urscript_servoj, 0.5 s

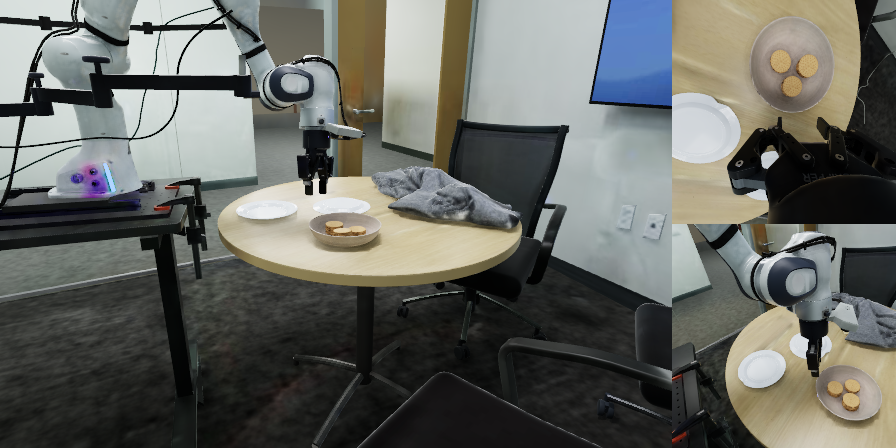R joints -17 29 3 -122 -25 148 -130, 537 -161 109, -6 -20 -98, -69 -70 18, 64. Camera 326 -1248 415, 22 91 -34, 97 -24 0
servoj([-0.3001, 0.5113, 0.0512, -2.1335, -0.4438, 2.5814, -2.2645])
rq_move(69)

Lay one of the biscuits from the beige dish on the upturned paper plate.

servoj([-0.4722, 0.6750, 0.1372, -1.9743, -0.2698, 2.6250, -2.3775])
rq_move(70)
